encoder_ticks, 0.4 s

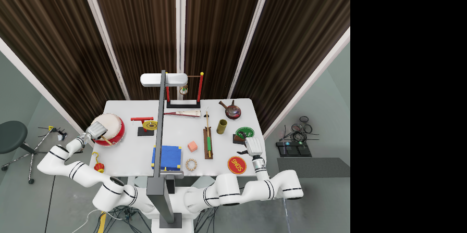R joints 6 -64 1 -87 -91 87 12, 335 -391 219, 43 64 -63, 85 -6 52, 105, tips -16 70 141, -23 160 145, -23 74 84, -38 78 71, -54 82 61. L joints -35 -52 10 -69 107 57 -14, 398 458 181, 7 8 -99, 81 -59 1, 10, tips -7 96 109, 11 107 144, 15 79 82, 32 81 74, 49 84 68. Camera -158 -37 1309, 53 2 -85, 1 -100 -2
2118,1315,2060,1063,1007,3037,2186,105,-16,70,141,-23,160,145,-23,74,84,-38,78,71,-54,82,61,1653,1455,2162,1262,3267,2699,1890,10,-7,96,109,11,107,144,15,79,82,32,81,74,49,84,68

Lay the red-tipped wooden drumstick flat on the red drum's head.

2118,1315,2060,1063,1007,3037,2186,105,-16,70,141,-23,160,145,-23,74,84,-38,78,71,-54,82,61,1581,1413,2141,1333,3190,2566,1829,0,-7,96,109,11,107,144,15,79,82,32,81,74,49,84,68
